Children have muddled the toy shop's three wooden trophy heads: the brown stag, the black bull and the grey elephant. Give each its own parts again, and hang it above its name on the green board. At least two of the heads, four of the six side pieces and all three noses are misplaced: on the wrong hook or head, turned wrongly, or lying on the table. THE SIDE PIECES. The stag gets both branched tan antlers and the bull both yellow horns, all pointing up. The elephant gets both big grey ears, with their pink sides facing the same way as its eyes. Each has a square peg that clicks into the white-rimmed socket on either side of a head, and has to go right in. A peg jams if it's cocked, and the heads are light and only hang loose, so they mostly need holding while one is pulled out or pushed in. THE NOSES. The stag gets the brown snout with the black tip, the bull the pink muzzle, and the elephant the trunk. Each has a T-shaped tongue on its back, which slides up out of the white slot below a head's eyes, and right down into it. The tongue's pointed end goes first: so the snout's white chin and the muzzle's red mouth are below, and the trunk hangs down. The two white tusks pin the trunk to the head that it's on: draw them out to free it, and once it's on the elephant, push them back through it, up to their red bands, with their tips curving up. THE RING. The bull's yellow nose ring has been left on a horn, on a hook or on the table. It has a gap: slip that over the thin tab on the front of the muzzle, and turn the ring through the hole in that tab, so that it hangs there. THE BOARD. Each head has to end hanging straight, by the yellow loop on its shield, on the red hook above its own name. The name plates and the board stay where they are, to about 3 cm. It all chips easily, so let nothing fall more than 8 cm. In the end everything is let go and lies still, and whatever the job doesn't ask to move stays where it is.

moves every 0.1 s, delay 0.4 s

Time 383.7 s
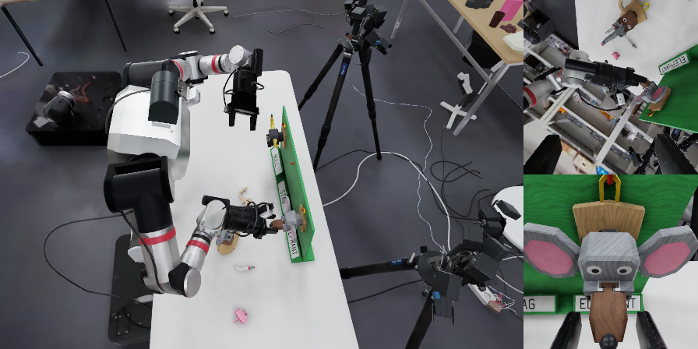C555 R509780385587549509511498401049e435732320 L479723453494554416576557531085e426713527

R504502501
R502501501500500500460
R501500501499501500460
R501500501500501500465
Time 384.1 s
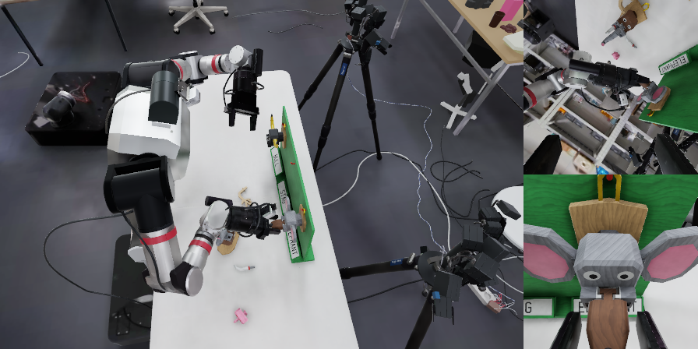C555 R511781385587549509511498401049e437733320 L479723453494554416576557531085e426713527

R501500501500500500465
R501500500500500499465
R501496500
R501493500
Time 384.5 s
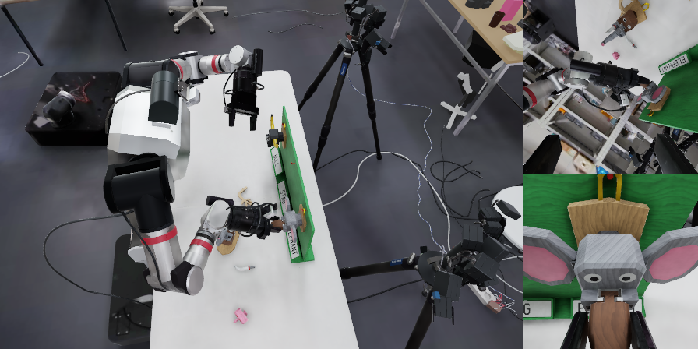C555 R512781385587549508510498401036e437733321 L479723453494554416576557531085e426713527

R500490500
R500489500
R501489500
R501490500
